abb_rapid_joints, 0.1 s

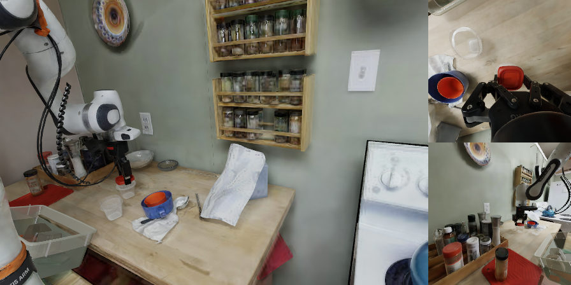R joints -4 9 25 -141 -7 148 48, 449 169 70, 0 0 -100, 39 92 0, 71. Camera -75 -599 500, 79 51 -34, 52 -85 -8
MoveAbsJ [-4.5,8.5,24.5,-140.9,-7.4,148.4,48.0], vmax, fine, tool0;
g_MoveTo 70.7;

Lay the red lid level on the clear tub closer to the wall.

MoveAbsJ [-4.5,8.1,24.3,-142.0,-7.6,149.2,48.2], vmax, fine, tool0;
g_MoveTo 55.3;
